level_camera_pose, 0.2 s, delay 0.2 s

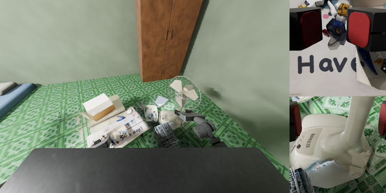R 420 805 560, 2 68 73, 100 -2 -1, 106. L -411 852 262, -27 82 50, 88 0 48, 10. Base. Camera 958, -1 70 71, 100 1 0
R605701390502568573600498499106 L397713316473582550588500548010 B500500500

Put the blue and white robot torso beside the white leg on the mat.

L393713311474582550589500545001
